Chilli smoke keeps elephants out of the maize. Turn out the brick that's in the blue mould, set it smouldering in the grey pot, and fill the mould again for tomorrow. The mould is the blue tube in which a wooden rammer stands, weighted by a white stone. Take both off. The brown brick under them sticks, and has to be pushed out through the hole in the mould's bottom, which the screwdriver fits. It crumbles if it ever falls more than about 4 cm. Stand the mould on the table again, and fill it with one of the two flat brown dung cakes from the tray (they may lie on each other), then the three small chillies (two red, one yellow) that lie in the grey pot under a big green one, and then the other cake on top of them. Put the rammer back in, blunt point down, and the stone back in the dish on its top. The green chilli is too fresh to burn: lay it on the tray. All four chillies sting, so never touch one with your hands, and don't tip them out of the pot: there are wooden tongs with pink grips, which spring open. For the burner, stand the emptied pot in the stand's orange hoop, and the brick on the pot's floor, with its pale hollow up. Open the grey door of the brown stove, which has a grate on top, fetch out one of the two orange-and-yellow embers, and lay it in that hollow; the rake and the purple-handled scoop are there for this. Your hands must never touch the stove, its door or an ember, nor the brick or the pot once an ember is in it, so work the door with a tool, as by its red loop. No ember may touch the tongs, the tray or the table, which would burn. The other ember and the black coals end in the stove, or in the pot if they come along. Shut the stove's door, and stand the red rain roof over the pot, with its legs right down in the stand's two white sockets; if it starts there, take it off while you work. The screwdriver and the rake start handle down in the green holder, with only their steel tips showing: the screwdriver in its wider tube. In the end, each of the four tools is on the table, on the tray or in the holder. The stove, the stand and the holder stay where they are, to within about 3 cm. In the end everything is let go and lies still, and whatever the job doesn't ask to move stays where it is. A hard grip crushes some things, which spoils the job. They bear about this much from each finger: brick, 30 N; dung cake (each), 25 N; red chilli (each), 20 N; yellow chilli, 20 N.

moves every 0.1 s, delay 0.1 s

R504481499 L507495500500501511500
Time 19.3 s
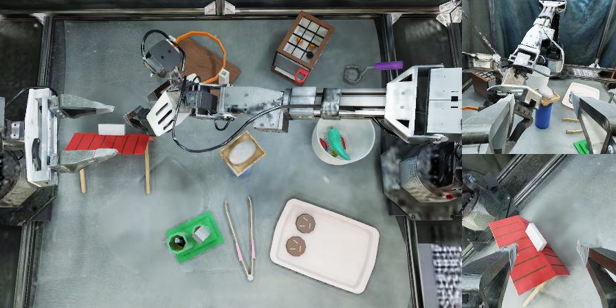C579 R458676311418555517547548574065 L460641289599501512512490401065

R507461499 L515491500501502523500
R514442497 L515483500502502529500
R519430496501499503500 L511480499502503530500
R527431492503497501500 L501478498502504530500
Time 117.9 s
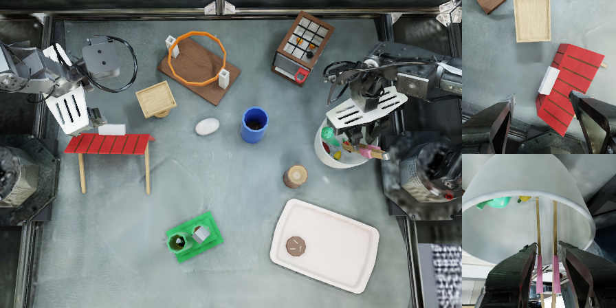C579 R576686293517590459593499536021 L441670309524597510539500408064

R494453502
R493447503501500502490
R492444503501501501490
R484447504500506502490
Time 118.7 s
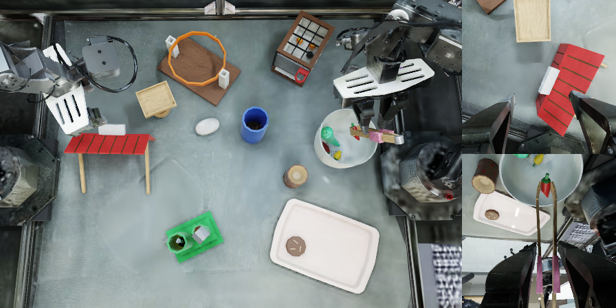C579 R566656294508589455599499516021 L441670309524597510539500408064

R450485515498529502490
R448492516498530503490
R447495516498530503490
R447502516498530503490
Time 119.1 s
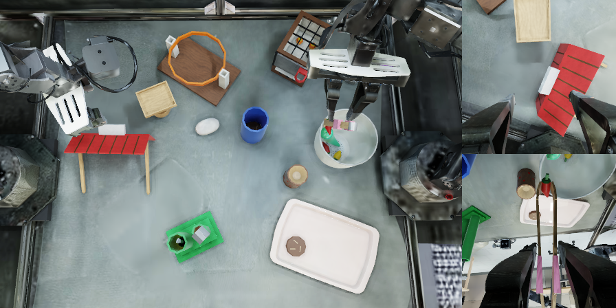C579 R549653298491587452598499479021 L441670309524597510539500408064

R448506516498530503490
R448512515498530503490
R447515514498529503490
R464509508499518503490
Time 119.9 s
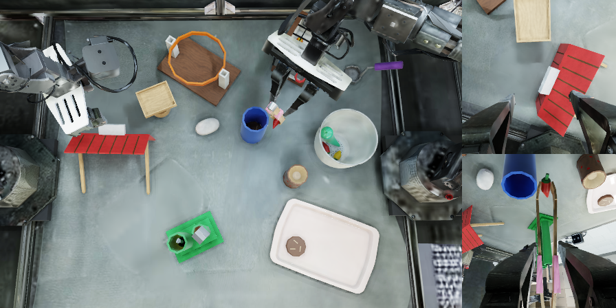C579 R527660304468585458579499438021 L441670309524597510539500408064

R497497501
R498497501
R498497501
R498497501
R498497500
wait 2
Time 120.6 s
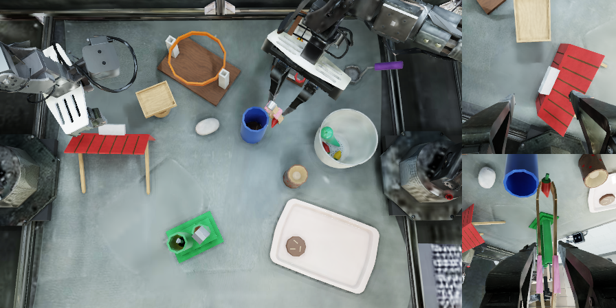C579 R527659304467584458579499438021 L441670309524597510539500408064

hold
R493503502499500502490
R486505503498500504490
R482507505497500506490
R482508506497500507490
R485508506498500506490
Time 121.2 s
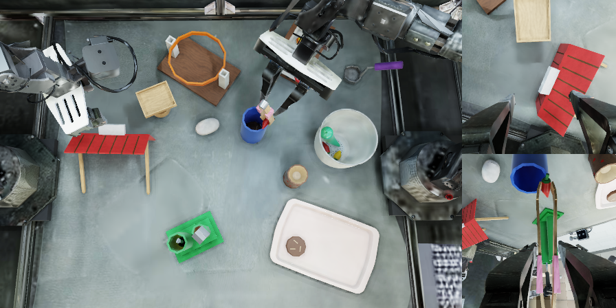C579 R521661304463581455579502438021 L441670309524597510539500408064

R488507506498500504490
R493508506499500503490
R496509505
R499511505
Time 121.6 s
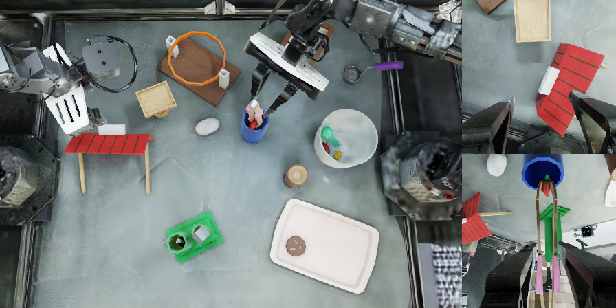C579 R517664305460579453579504439021 L441670309524597510539500408064

R501515503
R503521502
R504525501
R505528501
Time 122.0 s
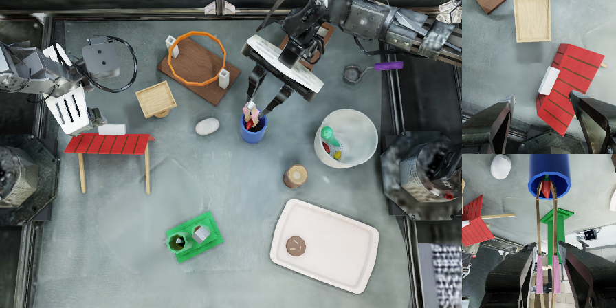C579 R516669305459578454579505439021 L441670309524597510539500408064

R505530501
R505530500
R506530500
R507528499
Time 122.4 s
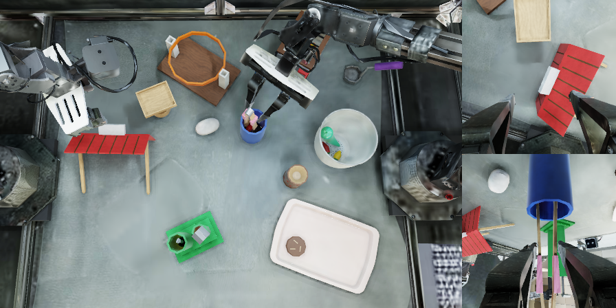C579 R517678306459578454579505439021 L441670309524597510539500408064

R508526498
R507518498
R506510499
R505506500
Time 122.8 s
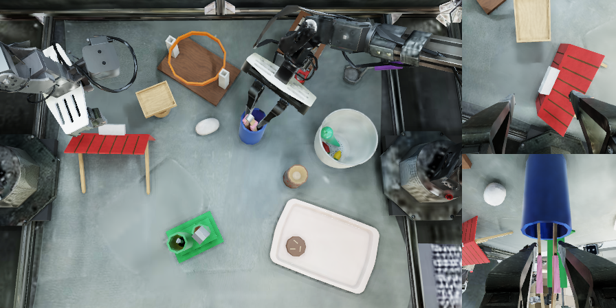C579 R517683305458578454579505438021 L441670309524597510539500408064

R506506499
R506506500
R505504500
R504502500
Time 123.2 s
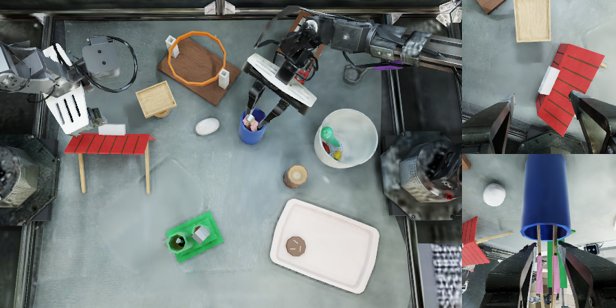C579 R517683305458578454578505438021 L441670309524597510539500408064

R503503500
R503503499
R502502500
hold
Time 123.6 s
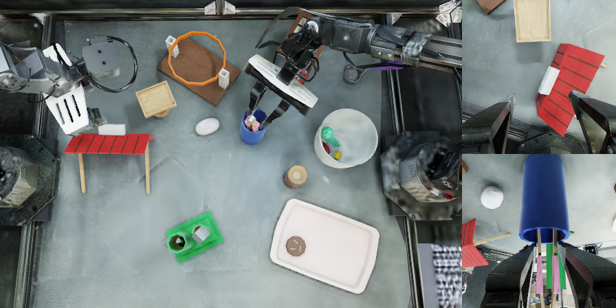C579 R518684305459578453578504438021 L441670309524597510539500408064

hold
hold
R500500500500500500514
R500500500500500500506
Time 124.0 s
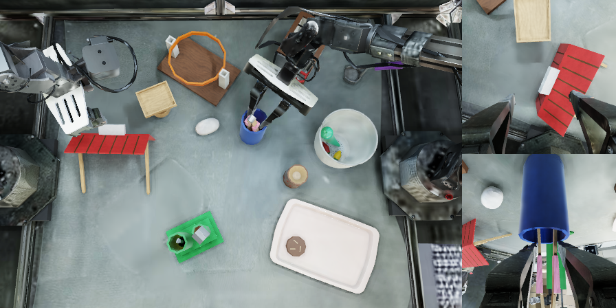C579 R519685305459578453579504438022 L441670309524597510539500408064

hold
R498498500
R498498500
R498498500
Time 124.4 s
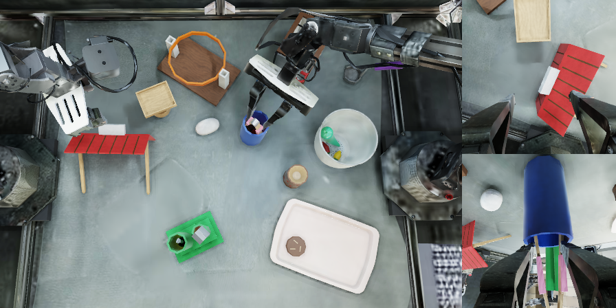C579 R519685305460579453579504438027 L441670309524597510539500408064

R499498500
hold
R499498500
R498489501
R498479501
R497467502
R495458504
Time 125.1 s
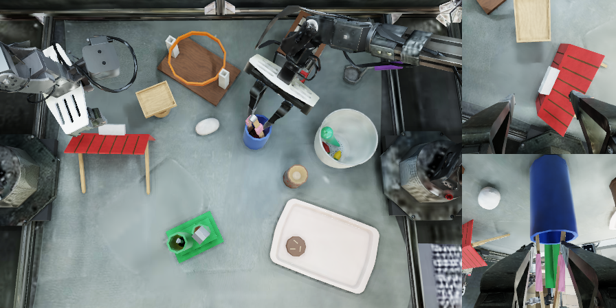C579 R519681305461579452579501438027 L441670309524597510539500408064

R497452503502499502500
R499449503503498502500
R508452501506493502500
R516455500508488502500
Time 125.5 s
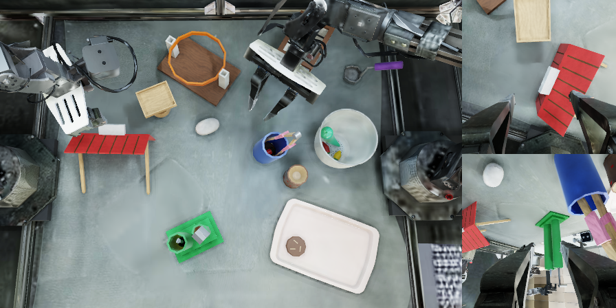C579 R520667305462579452581503441027 L441670309524597510539500408064

R528464498511481501500
R536471497514475500500
R542480496515473499500
R543486496516472499500
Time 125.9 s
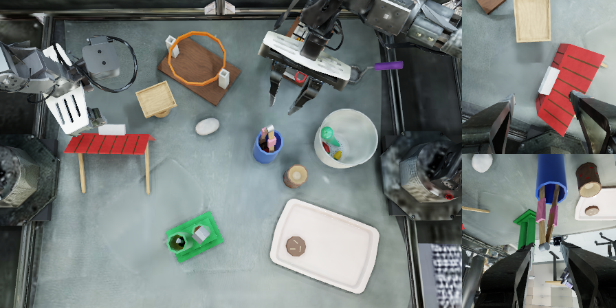C579 R530658304474585454592508463027 L441670309524597510539500408064

R544492495516471499500
R545499492515471498500
R546507491515471497500
R546512492515471497500
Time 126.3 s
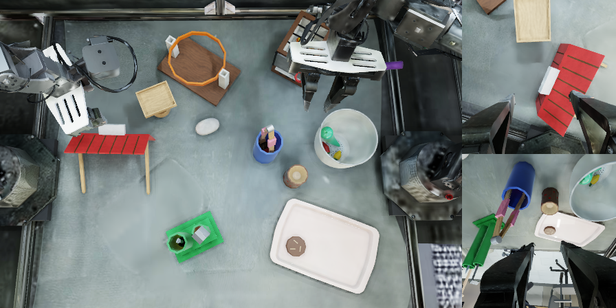C579 R545656303489593464599511499027 L441670309524597510539500408064

R545517492515470498500
R545522493515471498500
R529516496510482498500
R513508499505492498500
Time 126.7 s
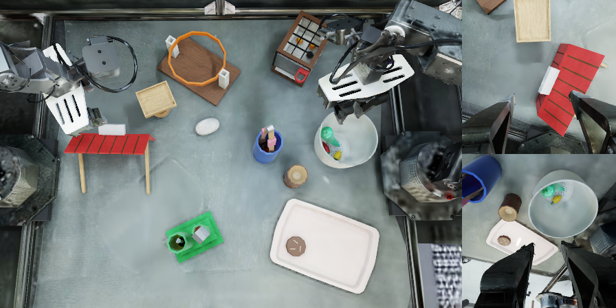C579 R561661300501598479594507535027 L441670309524597510539500408064

R504504500502497499500
R501502500
R500502500
R500502500
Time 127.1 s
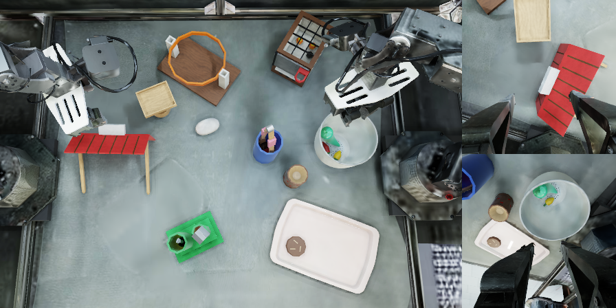C579 R563663300502598481592505539027 L441670309524597510539500408064

hold
hold
hold
hold
R492505500498512500527
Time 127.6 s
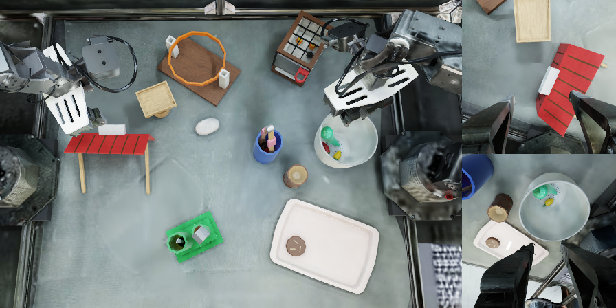C579 R563663300503598482592505539027 L441669309524597510539500408064

R483509501496523501527
R479512502494530501516
R478513503493532501500
R478513503492532501500
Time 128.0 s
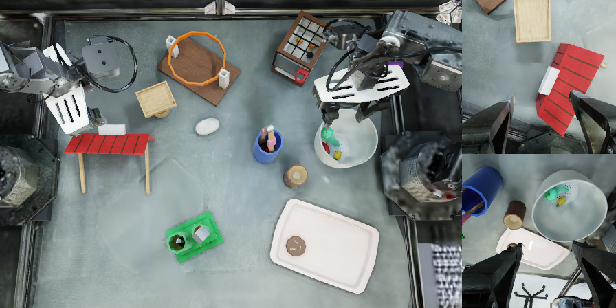C579 R557666300496597478599507514053 L441669309524597510539500408064

R478513504492532501500
R477513504493533501500
R477513503493533501500
R478512504493532501500
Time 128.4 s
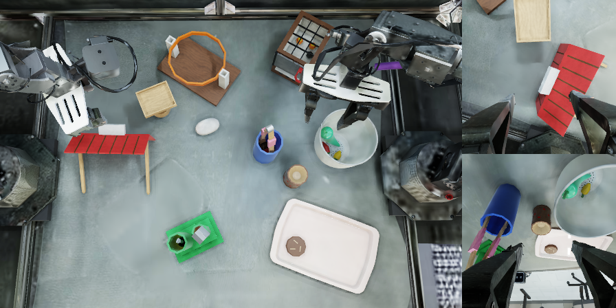C579 R548670300484595472595507469053 L441669309524597510539500408064

R478512504493532501500
R478512504493532501500
R478513504493532501500
R477513504493532501500
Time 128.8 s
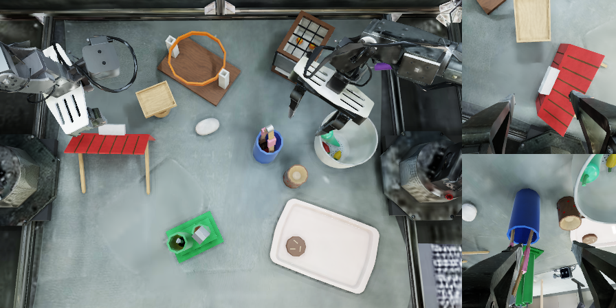C579 R541674301473592473578505438053 L441669309524597510539500408064

R477512503493532501500
R485508501495520501500
R494504500498508501500
R499502500
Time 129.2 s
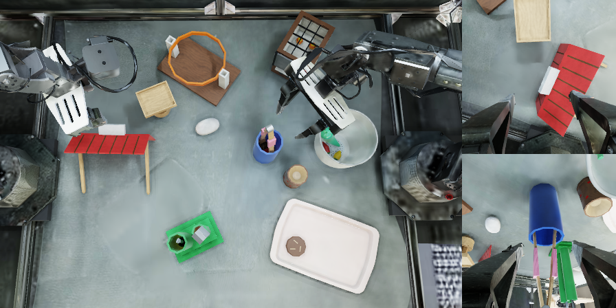C579 R534677302464590477556501417053 L441669309524597510539500408064

hold
hold
hold
hold
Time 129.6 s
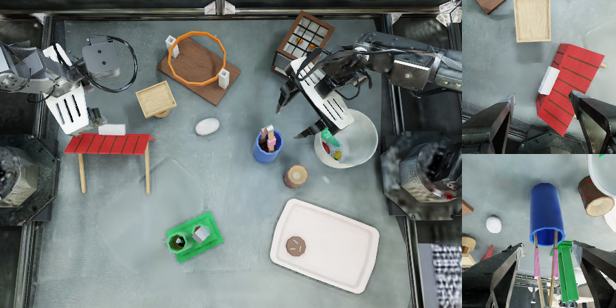C579 R534678302463590477555501416053 L441669309524597510539500408064

hold
R495505496500499498500
R489509492501498497500
R485509490502497498500
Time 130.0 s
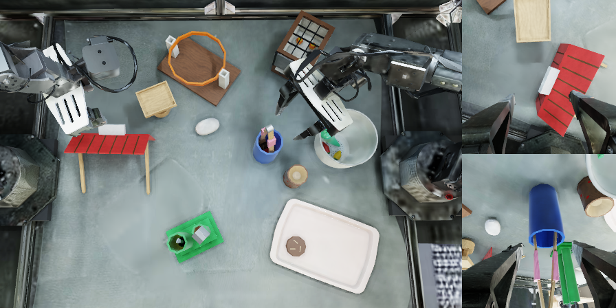C579 R534680300466591476555498416053 L441669309524597510539500408064

R482505492503497500500
R483503494
R483502495
R484501496
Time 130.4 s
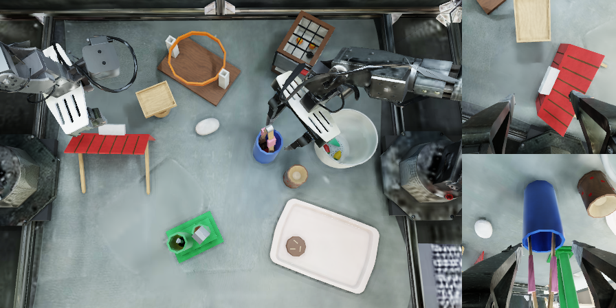C579 R529684297468592477556499417053 L441669309524597510539500408064

R485500496
R489498498
R492496500
R494495502501500501472
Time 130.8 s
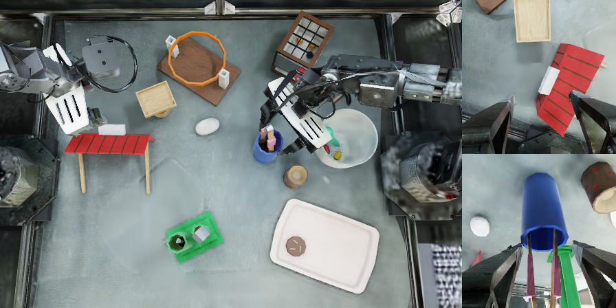C579 R526685295468592477557499418053 L441669309524597510539500408064

R496495502501499501472
R497496502501499501484
R499498501
R499498500
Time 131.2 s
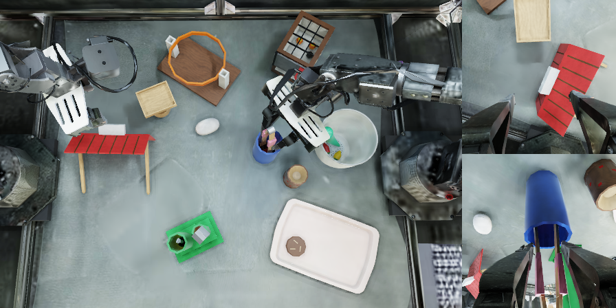C579 R525684295468592477557500418028 L441669309524597510539500408064

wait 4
R500495500
R499490500
R499486499
R499484499
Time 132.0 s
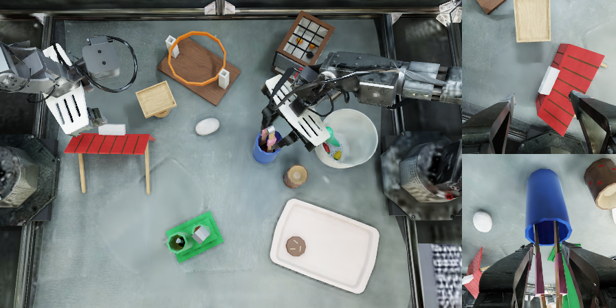C579 R525682295468592477558500418028 L441669309524597510539500408064

R499484499
R499484500
R500489500500501500472
R500493500500501500472
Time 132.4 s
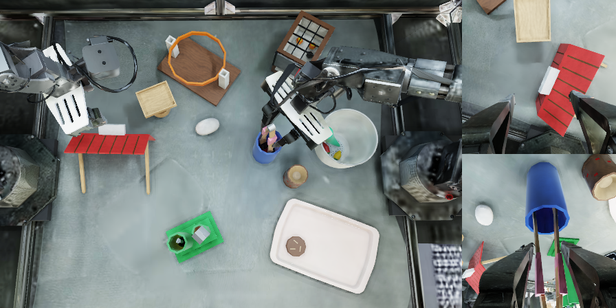C579 R525678295468592477558500418023 L441669309524597510539500408064

R500496500500501500483
R500497500500501501484
R500497501500501501484
R500497500
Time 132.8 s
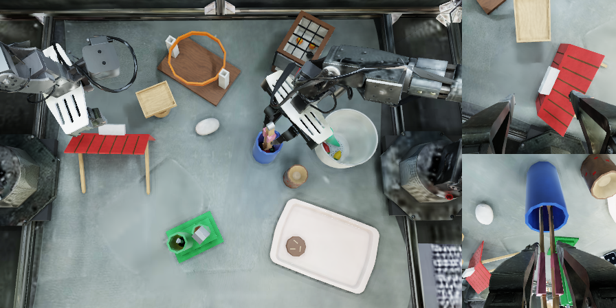C579 R525677295468592477558500418017 L441669309524597510539500408064

R500498500
hold
hold
hold
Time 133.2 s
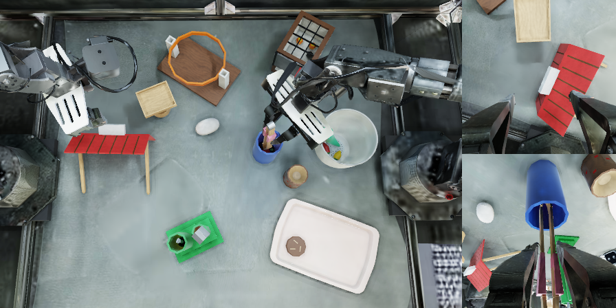C579 R525677295468592478557500418017 L441669309524597510539500408064

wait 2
R500487501
R500473501
R500461501
R500457501
R503461501502495501490
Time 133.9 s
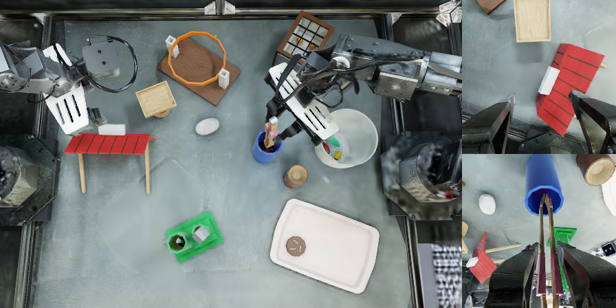C579 R525665295468592477557500418017 L441669309524597510539500408064

R506466501504491501490
R512477502507484501490
R516486503509478502490
R519494503510474502490
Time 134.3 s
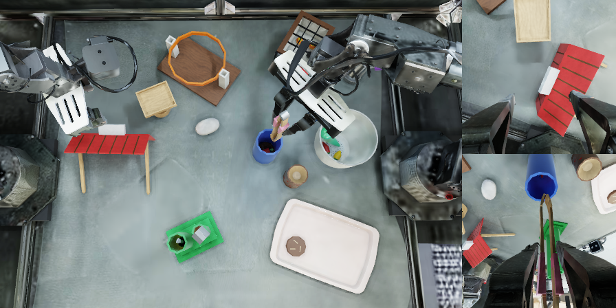C579 R528657294470593478568505427017 L441669309524597510539500408064

R521498503511472502490
R523502503512471502490
R525505503511471501490
R525506503511471500490
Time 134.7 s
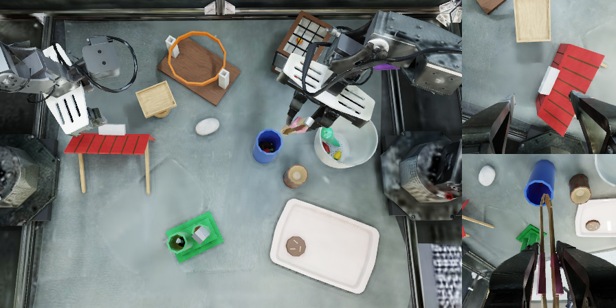C579 R535655295473594481591519462017 L441669309524597510539500408064

R525506503510471499490
R526507503510471499490
R526507503510470499490
R526506503510470499490
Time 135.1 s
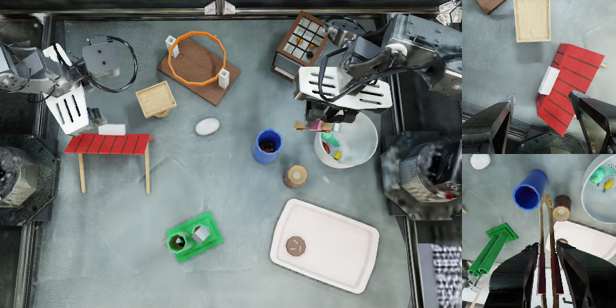C579 R543655295477596484597523496017 L441669309524597510539500408064

R526506502509470499490
R526507502509470498490
R525507503508470498490
R525507502508470497490
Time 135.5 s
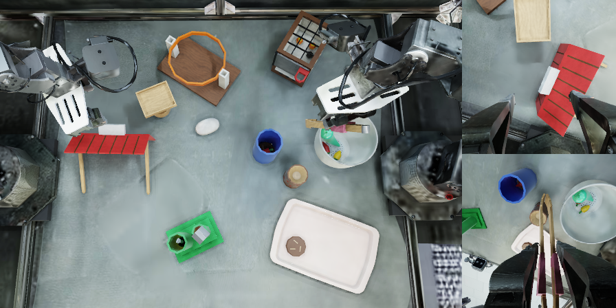C579 R551656296481597488590522537017 L441669309524597510539500408064

R525507502508470497490
R525507502508470497490
R525507501507470497490
R525507501506470496490
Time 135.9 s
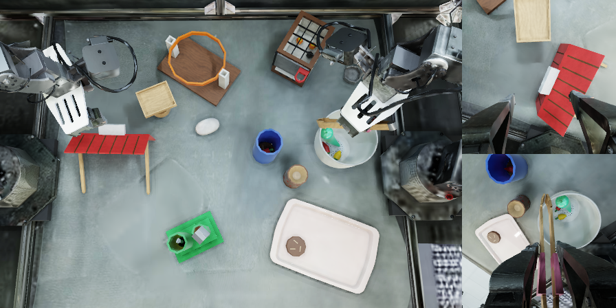C579 R559656297485599493570516570017 L441669309524597510539500408064

R525507501506470495490
R524507501506469495490
R524507501506469495490
R524507500505469495490
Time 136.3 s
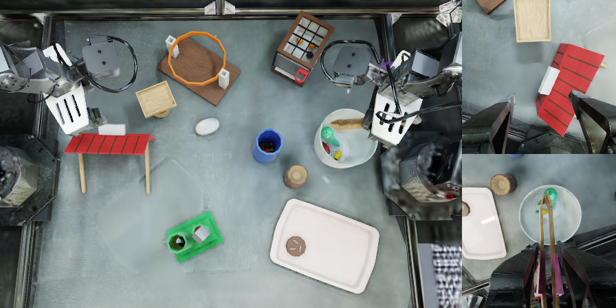C579 R569657297489599498533506594017 L441669309524597510539500408064

R524507499505469495490
R516507500503481495514
R508507499501492496510
R503507499499497497507
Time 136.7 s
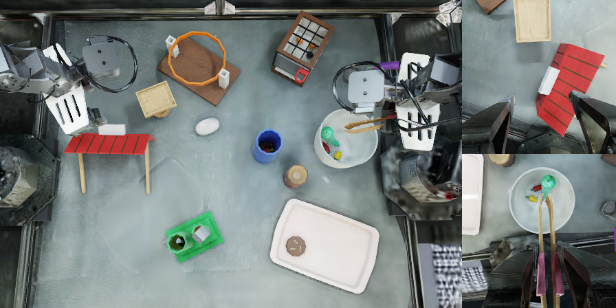C579 R574657298492600501509500600023 L441669309524597510539500408064

R502506499499498497500
R501506500499499497500
R501506500499499497500
R501505499
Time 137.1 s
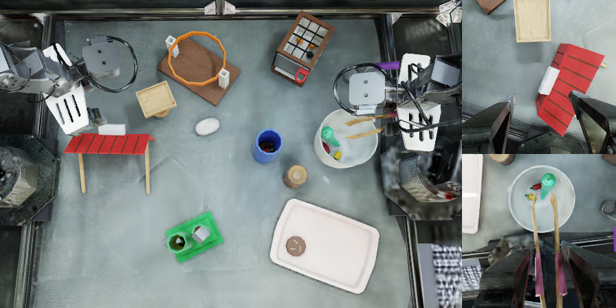C579 R575657298492600501508500600028 L441669309524597510539500408064

R500503500
hold
hold
hold
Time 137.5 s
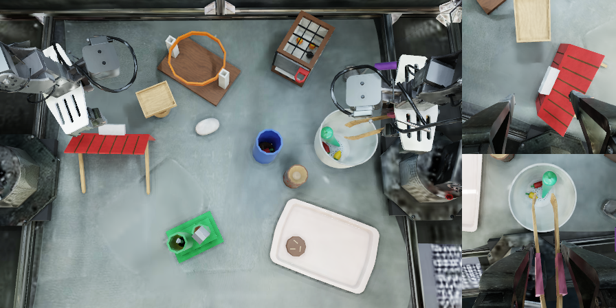C579 R575658298494600500507500600028 L441669309524597510539500408064

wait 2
R492502502499502493500
R484503505498504486500
R478502506497506483500
R476501507498506483500
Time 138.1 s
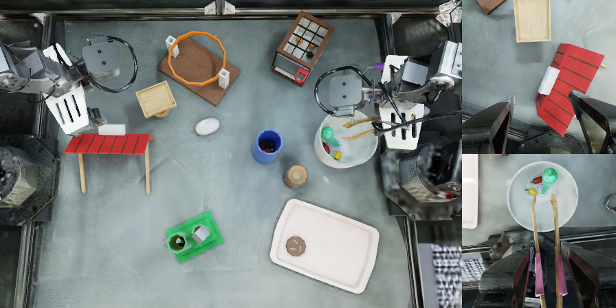C579 R572660298506600498510502600028 L441669309524597510539500408064

R476502508498506483500
R476503508499505484500
R479504508499504486500
R481504506499503488500
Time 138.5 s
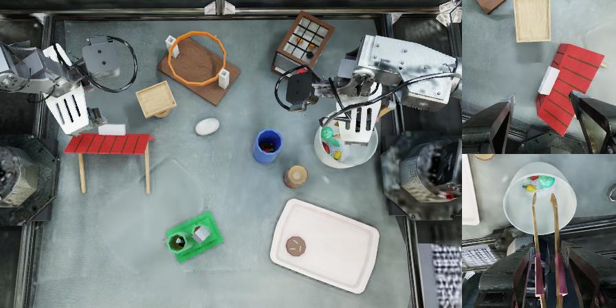C579 R564664301531595493517502599028 L441669309524597510539500408064

R485505505499502491500
R487505503500501494500
R489506503500501495500
R490506502500501496500
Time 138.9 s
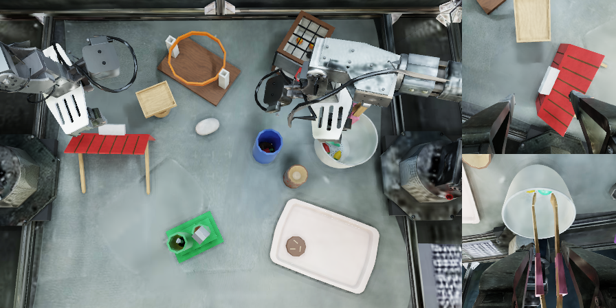C579 R559668302542590491518501598028 L441669309524597510539500408064

R493502502
R496497501
R497495501
R497494501
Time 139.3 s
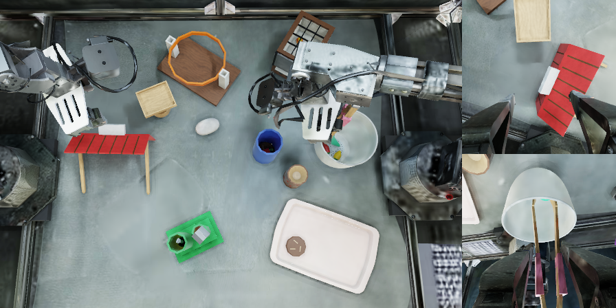C579 R558670302545589490519502598028 L441669309524597510539500408064

R497494501
R497494500
R498495501
R499496501
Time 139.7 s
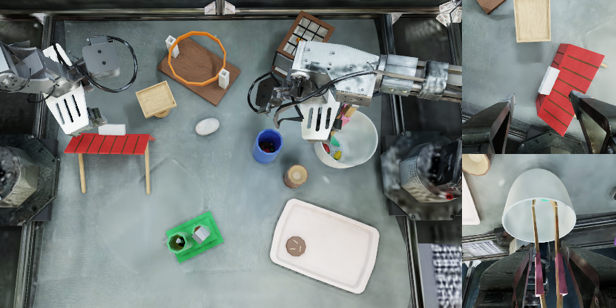C579 R558669302545589490519501598028 L441669309524597510539500408064

R499497500
R500498500
hold
hold
